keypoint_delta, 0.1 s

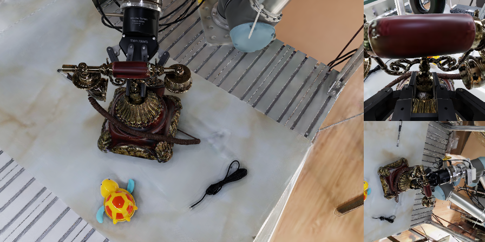R -81 562 385, -7 55 -83, -100 1 9, 26. Camera 750, 3 87 49, 100 -3 0

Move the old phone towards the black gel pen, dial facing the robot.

R487500511407499511463499520
